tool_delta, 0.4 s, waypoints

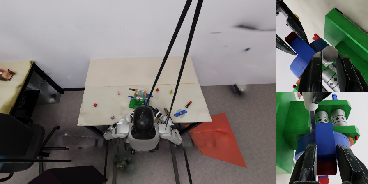R 79 1024 422, -77 0 64, 0 -100 0, 22. L 17 1036 392, 62 50 61, -70 70 14, 16. Camera 1119, -1 87 49, 100 1 0

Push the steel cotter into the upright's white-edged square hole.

R500500500499500499478 L489498510502500499484
